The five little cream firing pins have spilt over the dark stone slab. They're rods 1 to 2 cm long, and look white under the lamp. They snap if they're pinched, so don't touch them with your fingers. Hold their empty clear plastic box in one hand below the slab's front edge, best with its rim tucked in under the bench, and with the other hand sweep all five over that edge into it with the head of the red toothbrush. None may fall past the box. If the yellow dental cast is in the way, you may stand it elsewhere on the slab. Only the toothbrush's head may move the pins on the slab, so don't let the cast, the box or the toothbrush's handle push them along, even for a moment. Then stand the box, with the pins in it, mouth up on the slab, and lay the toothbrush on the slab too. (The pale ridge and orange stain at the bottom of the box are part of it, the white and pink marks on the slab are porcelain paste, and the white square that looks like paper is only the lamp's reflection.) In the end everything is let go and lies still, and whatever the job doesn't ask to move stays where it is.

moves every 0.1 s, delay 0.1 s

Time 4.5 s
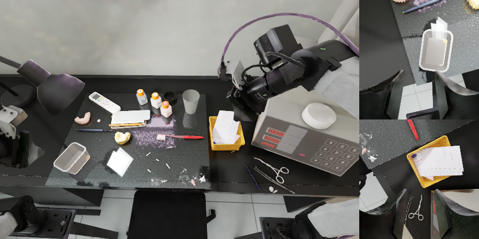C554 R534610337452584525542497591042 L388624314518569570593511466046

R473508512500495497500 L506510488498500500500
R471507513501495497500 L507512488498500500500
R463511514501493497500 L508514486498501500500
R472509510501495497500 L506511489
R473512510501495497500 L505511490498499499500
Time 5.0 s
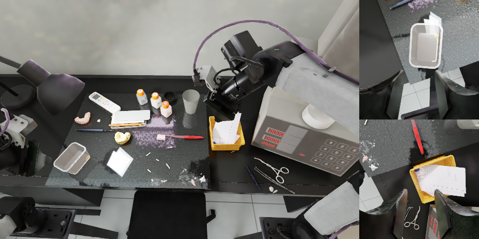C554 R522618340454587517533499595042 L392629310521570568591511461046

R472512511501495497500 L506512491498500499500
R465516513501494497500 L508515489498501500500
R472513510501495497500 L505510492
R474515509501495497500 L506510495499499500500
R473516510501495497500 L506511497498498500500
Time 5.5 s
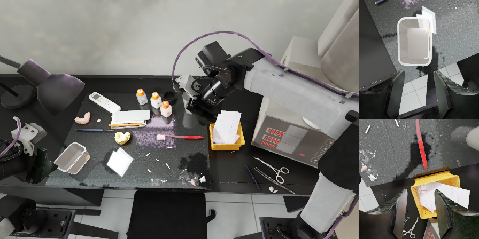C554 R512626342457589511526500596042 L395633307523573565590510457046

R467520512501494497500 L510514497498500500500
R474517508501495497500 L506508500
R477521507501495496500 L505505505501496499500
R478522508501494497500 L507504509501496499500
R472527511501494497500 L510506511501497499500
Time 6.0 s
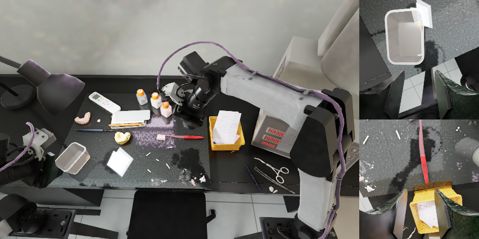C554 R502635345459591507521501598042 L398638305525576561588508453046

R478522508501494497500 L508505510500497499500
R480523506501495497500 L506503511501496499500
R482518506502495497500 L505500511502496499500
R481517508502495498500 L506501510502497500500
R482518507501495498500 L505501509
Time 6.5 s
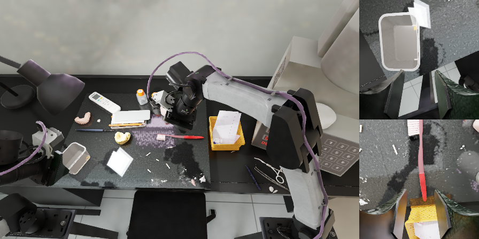C554 R495645347462592504515502599042 L401641307524577559588508454046

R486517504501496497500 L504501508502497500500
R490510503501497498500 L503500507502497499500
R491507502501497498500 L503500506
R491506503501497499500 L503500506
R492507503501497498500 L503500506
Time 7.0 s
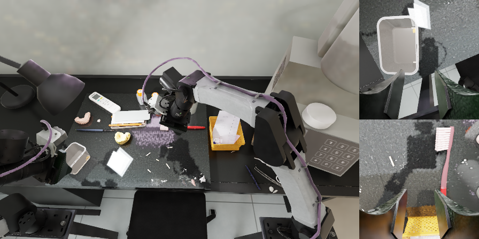C554 R491650348462593503513502599042 L402642308523577559589508455046

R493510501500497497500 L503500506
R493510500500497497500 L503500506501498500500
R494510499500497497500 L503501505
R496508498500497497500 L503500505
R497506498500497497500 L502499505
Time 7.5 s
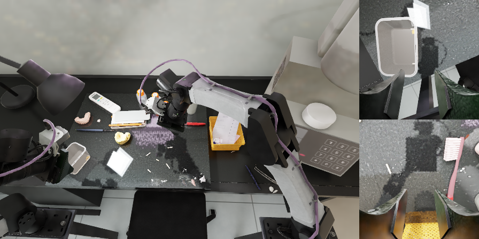C554 R489653349463593502512502599042 L403642309523578558589508454046

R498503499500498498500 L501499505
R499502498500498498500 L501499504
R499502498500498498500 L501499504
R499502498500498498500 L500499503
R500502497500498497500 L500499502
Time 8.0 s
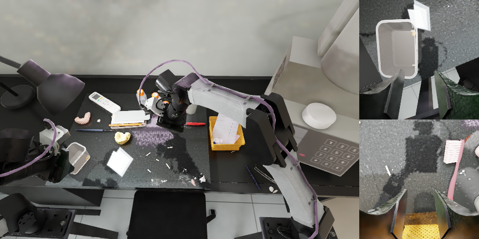C554 R488653349463593503510501599042 L403642310522577559589508456046

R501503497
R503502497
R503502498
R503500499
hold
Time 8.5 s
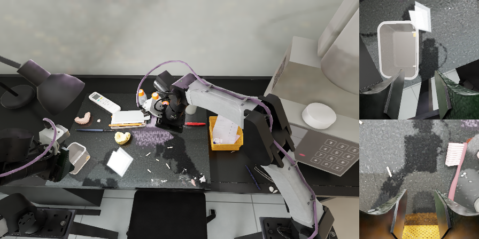C554 R487654348464593502509502600042 L403642310522577560590508456046

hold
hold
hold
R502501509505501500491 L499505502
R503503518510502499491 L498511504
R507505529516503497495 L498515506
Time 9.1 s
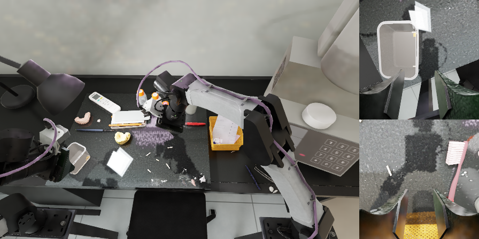C554 R488654349466594503509500600033 L403644310522577560590508457046

R508506538521503496500 L498515507
R505501533519502498500 L500508507
R503500532518502499500 L503507507501503499500
R502501531517502500500 L505507507501504498500
R502499526514502501500 L504507505500504498500
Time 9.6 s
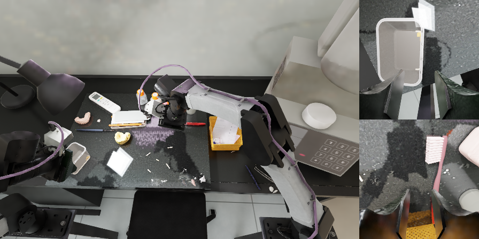C554 R491659358472594520510482598033 L401649312519578560591510459046

R501502520511502501500 L504508505500504498500
R499504516508501502500 L506506506501504498500
R499505513506501502500 L506507505501504498500
R500507510504501502500 L505506505501504498500
R500509508503501502500 L505506505501504498500
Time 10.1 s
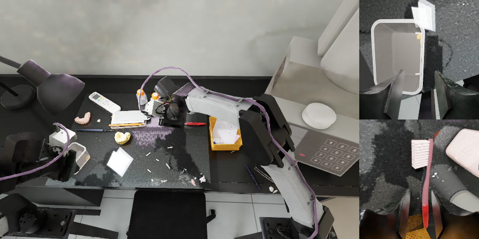C554 R490660361471592527510475596033 L401653313519578560590510458046

R501511507503501501500 L505506505501504498500
R502510506 L505505504500503498500
R502512506 L505501503501503498500
R502514506 L505499503501503498500
R502513506 L504498501501503498500
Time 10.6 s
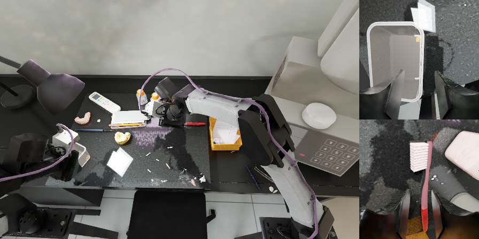C554 R490662362471592528510474596033 L402655314520578560590510458046

R502512506 L503499500500503498500
R503512505 L503499500500503498500
R504512504 L503499500500503499500
R504513504 L502499500
R504512504
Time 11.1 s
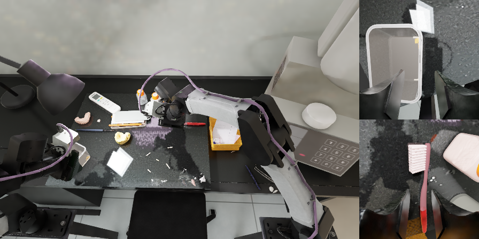C554 R489662363470591529510473596033 L402655314522577560590509456046

R504512503
R505512501
R506513500
R506513499
R506513499
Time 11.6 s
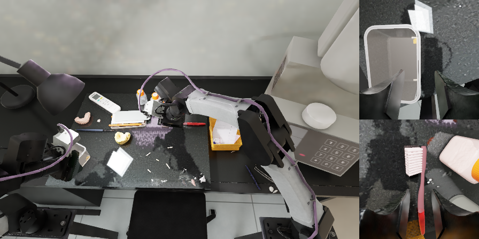C554 R489661364469590531511471595033 L403655314522577559589509455046

R507513499
R507512498498501498500
R507508499498501498500
R507503500498501498500
R507503500498501498467 L500499500500499500460
R507504500498501498467 L500499500500499500460
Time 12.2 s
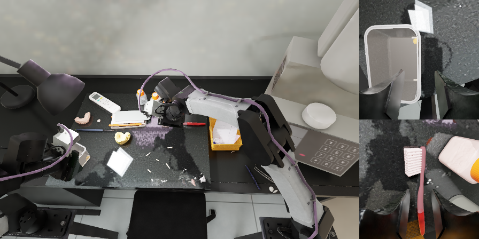C554 R489662364469590531511471595017 L403655314522577559589509455029

R506502500498501498483 L500500500500499500471
R504500499498500499493 L500499500500499500494
R504500499498500499493 L500500500500500500495
R504500499498500499493 L500500500500500500495
R504494495 L501490497
R503488491 L502481493
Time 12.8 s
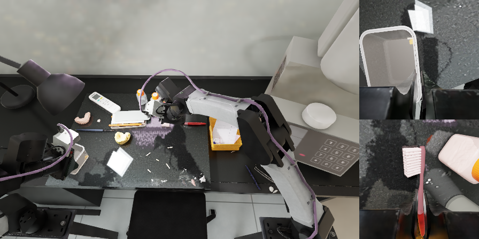C554 R489662365470590531511471595008 L402655314522577559589509455006

R501488482498499499493 L514476486501505501495
R500488472498498499493 L526475481502511501495
R501488471498498499493 L521484483501509502495
R498488467499497500493 L520492484501508504495
R493488465500496501493 L523495486503510504495
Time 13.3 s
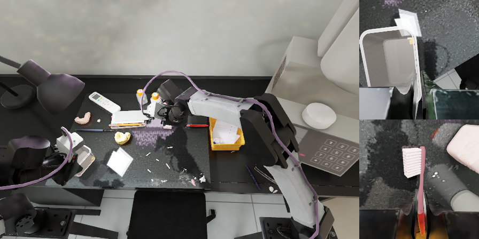C554 R492663360472591529509472596008 L412648308532576557581509442006

R492488469500497502493 L522495489503509504495
R491489471500497503493 L526494492504510503495
R491490474500498503493 L531492494506511502495
R491490476499498503493 L531490496506510500495
R491493479499499504493 L535488496507511499495
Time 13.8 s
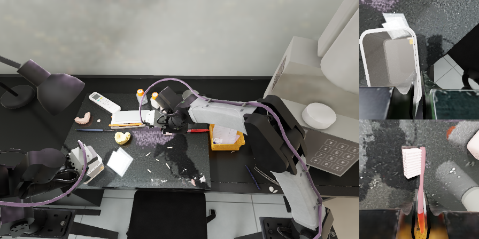C554 R492663353473591530505470595008 L423650300540578548563514424006

R491496483498499504493 L539487496508512498495
R492497483498499504493 L536487496507511498495
R492497484496499503514 L538488494507512497495
R492497483494499503510 L540488492508513497495
R493497483493499503508 L538488492507513497495
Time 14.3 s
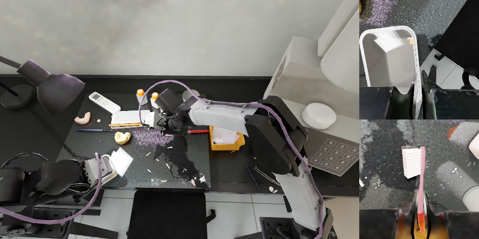C554 R492662354472590532505468595018 L434650295547577543549518415006

R492498482487499504517 L540489490507514498495
R492497482481499504517 L541489488508515498495
R492498483479499504511 L540488486508515498495
R494500485477500504500 L541489484508516498495
R496500485476500504500 L541490482508516498495
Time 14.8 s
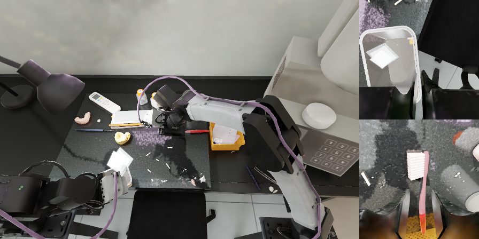C554 R490662352471594519504481598034 L447650287553577535530521407006

R495499485477500504500 L540491481507516498495
R496500484483500503500 L541493479507516498495
R497501483488500502500 L542494478507516498495
R496502484492500502500 L542495477507516498495
R497503486493500502500 L540506481506514498495
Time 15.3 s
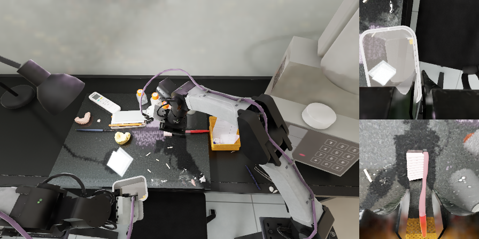C554 R490663352469595506505495600034 L460651278558577526508526404006

R497504486493500502500 L537516485505512497495
R497506485493500502500 L535525487504510497495
R497506485494500501500 L531530490503508497495
R497506485494500501500 L529533493502506495495
R497506486494500501500 L526536496501504495495
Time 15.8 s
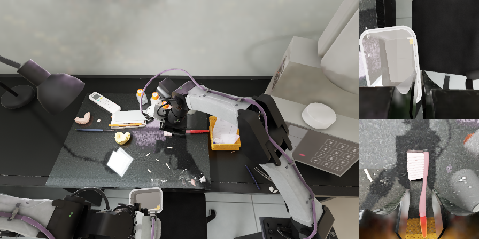C554 R490663352468595506505496600034 L469663274559577524499530405006

R497506486494500501500 L519526497501503495495
R497505486494500501500 L514528498501503496495
R497505486494500501500 L513532499500503496495
R498505487494501501500 L513542500500503498495
R499505488495501500500 L507534500
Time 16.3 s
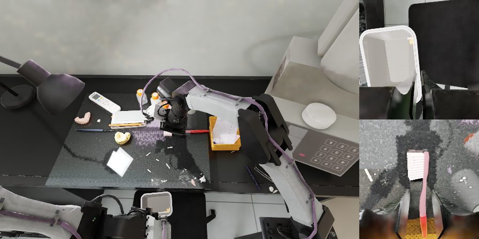C554 R490663352468594505505497600034 L474676274561576523498531405006

R499505489495501500500 L508530500500503498495
R499505489495500500500 L510525502500502496495
R499505489495500500500 L508529503501502498495
R499505489495500500500 L505528504
R499505489496500500500 L507521503
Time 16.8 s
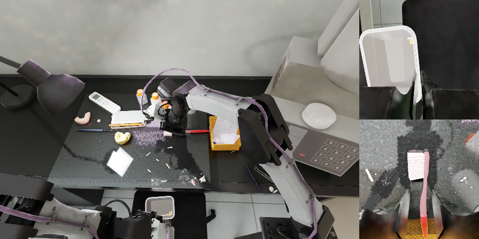C554 R490663352467594504506498600034 L475688274561576523497531405006

R499505490496500500500 L509511503500501497495
R500505490496500499500 L510509503500501497495
R500505490496500499500 L510509502500501497495
R500505490496500499500 L508512502
R500505490496500499500 L505513502
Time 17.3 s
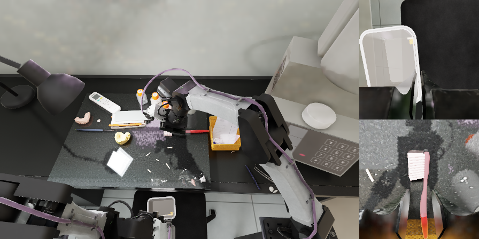C554 R490663352467594504506498600034 L476692274562575523498531405006

R500505490496500499500 L505512503
R499505490496500499500 L506511503
R500505490496500499500 L506510503
R500505490496500499500 L505508502
R500505490496500499500 L504506501
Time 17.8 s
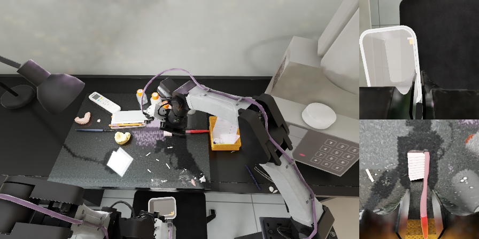C554 R490663352467594504506498600034 L477695275562575523498531405006

R500505490496500499500 L504505501
R499505490496500499500 L503505501
R499505490496500499500 L502505501
R500505490496500499500 L502505501
R500505490496500499500 L501505501
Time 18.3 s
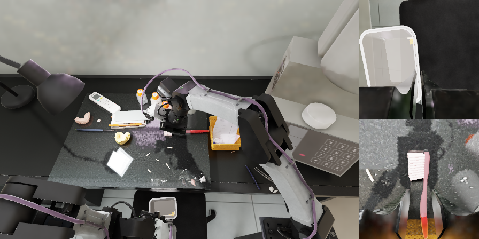C554 R490663352467594504506498600034 L477696275563574523498531405006

R499505490496500499500 L501503501
R499505490496500499500
R499505490496500500500
R500505490496500499500
R499505490496500499500
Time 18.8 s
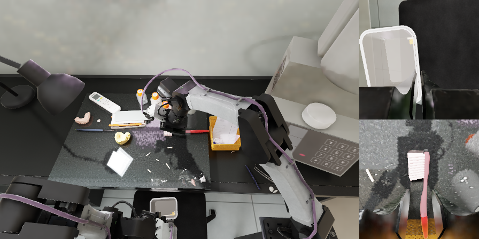C554 R490663352467594504506498600034 L478696275563574522497531405006

R500505490496500499500
R499505490496500499500
R506497497496498499500
R512489505496496499500
R511492505497496499500
R507495505499496500500
R505498505
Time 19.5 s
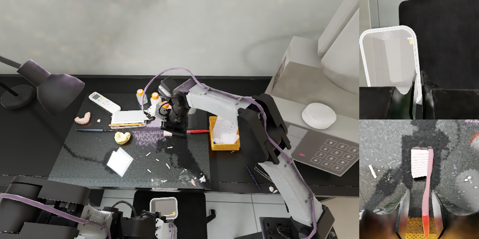C554 R491663351467594499504503600034 L478696275563574522497531405006

R504499505
R504499505
R504499505
R504499505
R504499505
R504499505
R504499505
R504499505
R504499505
R506492507
R508485509
R508487509
R506489509
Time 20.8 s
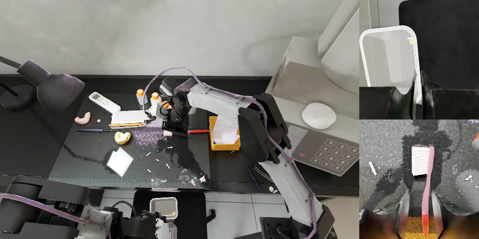C554 R493663351468595497504504600034 L478696275563574522497531405006

R501492509503499501500
R499495508504499501500
R499495508504499501500
R499497508504499501500
R499498508504499501500
R499498508504499501500
R499498508504499501500
R500498508504499500500
R500498507504499500500
R499498507504499501500
R499498508504499501500
R500498507503499500500
R499498507504499500500
R499491508504499501500
R498485509504499501500
R498485509504499501500
R498485509504499501500
R497485509504499501500
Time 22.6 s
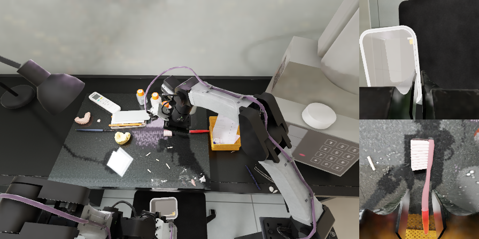C554 R494663351469595496504505600034 L478696275563574522497531405006

R497485510505499501500
R497485510505499502500
R497485510505499502500
R497486510505499502500
R497487509505499502500
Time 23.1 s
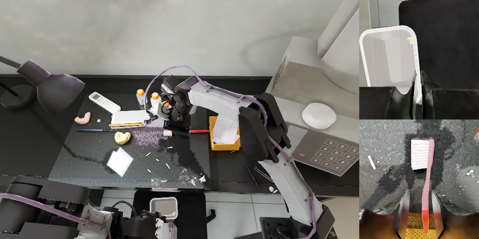C554 R493661351468595497503505600034 L478696275563574522497531405006

R499491507504499501500
R501494505
R500494504
R500494503
R499494502
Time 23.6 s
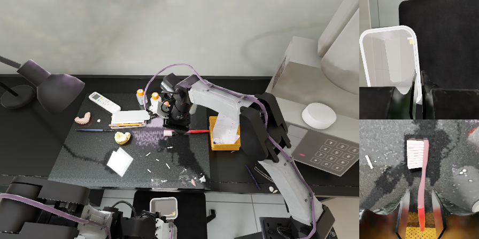C554 R494661353468595498502503600034 L478696275563574522497531405006

R499494502
R498494502
R498494501
R498495501
R499495501
R499495500
R499496500
hold
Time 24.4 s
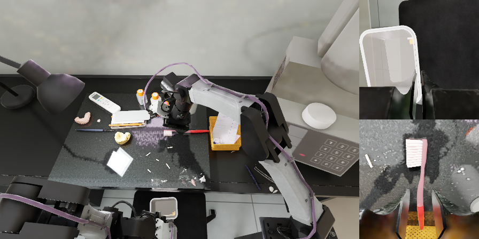C554 R493659353468595499502502600034 L478696275563574522497531405006

hold
R500502499
R500502499
R500502499
R500505500
R501508500
R501510500
R501512500
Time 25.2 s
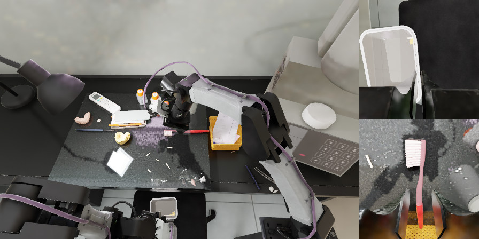C554 R493660353468595500502501600034 L478696275563574522497531405006

R501512500
R501511500
R502511499
R502509499
R501508499
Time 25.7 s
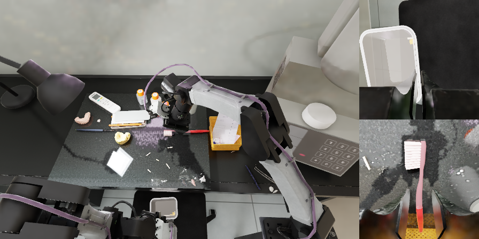C554 R493661353467594500502501600034 L478696275563574522497531405006

R501507499
R502507499
R502507499
R502506499
R501506499
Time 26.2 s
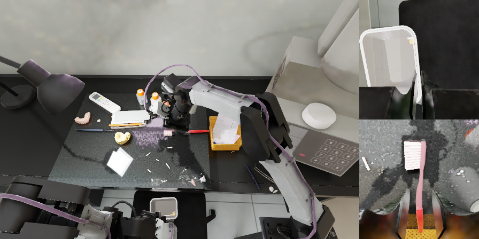C554 R493661353467594500503501600034 L478696275563574522497531405006

R501505499
R501505499
R501505499
R501504499
R501504499
R500503500
R500503499
R500503499
R500503500
R500503499
R500503499
R500503500
R500503500
R500502499
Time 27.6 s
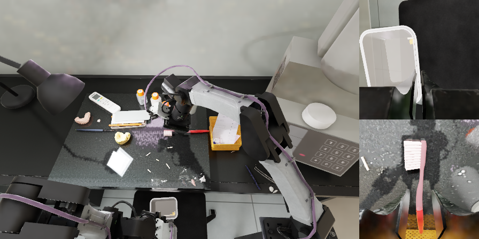C554 R494663353468595499503502600034 L478696275563574522497531405006

hold
hold
hold
R499496500500500500483
R499494500500500500483
R500495500500500500489
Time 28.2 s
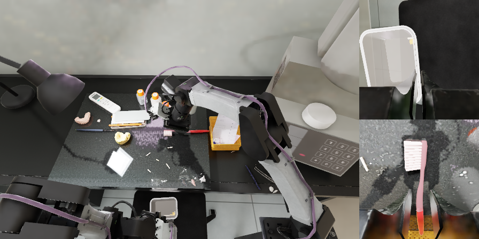C554 R494663353468595499503502600018 L478696275563574522497531405006

R499496501
R499496501
R499496501
R499496501
R499496501
R499496501
R499496501
R499497501
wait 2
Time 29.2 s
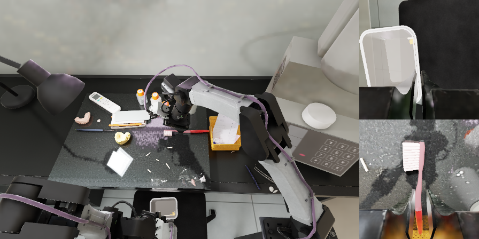C554 R493662354467594500503501600017 L478696275563574522497531405006

R501501498
R501502498
hold
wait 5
L501500506500502500495
R501502499 L501500511500504500495
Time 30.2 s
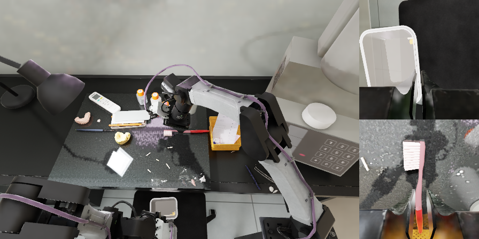C554 R493662354467595500503501600017 L478696275563574522497531405006

R501502499 L502500513500505500495
R501502499 L502500508500506500495
R500502499 L503500503500507499495
L504500502500507499495
L504500504500506498495
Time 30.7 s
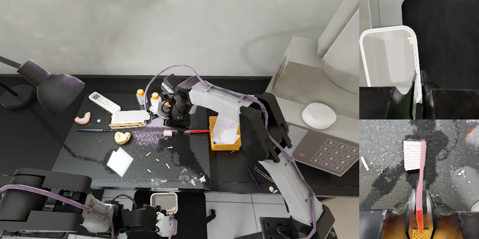C554 R493662353468595499503501600017 L477697280562576520493531405006

L505499506500506498495
L506498506500507498495
L506497503500506497495
L506497500500505497495
L507497497500504497495
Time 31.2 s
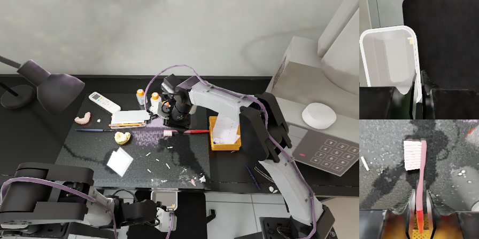C554 R493662353468595499503502600017 L477697283562576518490530405006

L506497497500503497495
L506497497500503497495
L506497497500503497495
L505497498500502497495
L504498498
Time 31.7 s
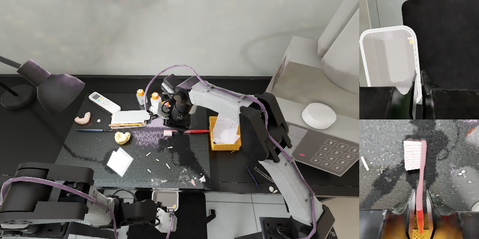C554 R493662353468595499503502600017 L478697283564575516488530405006

L502499499
hold
hold
hold
L498501499
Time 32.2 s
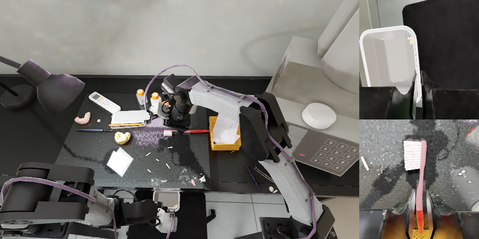C554 R493662353468595499503502600017 L479697283565574516488531406006

L498501499
L498501499
L498501500
L498501500
L498501500
L498501500
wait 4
R500500500500500500483
R500500500500500500483
R500500500500500500492
